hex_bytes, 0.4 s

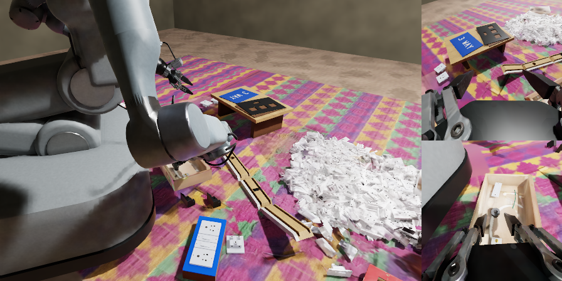R -119 612 858, -44 71 55, 78 1 62, 42. L -77 445 1174, 80 60 7, 6 3 -100, 101. Camera 663, 0 51 86, 100 0 0

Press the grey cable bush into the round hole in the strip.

7F97FA8A18027F07E9993800800800800800800000
